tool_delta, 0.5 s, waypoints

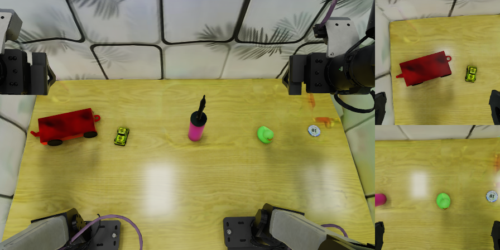R 265 388 276, -2 89 46, 100 0 4, 90. L -281 385 260, 0 88 48, 100 -1 1, 90. Camera 700, 5 91 40, 100 -5 0

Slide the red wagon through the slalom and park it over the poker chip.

L499500502500499575500
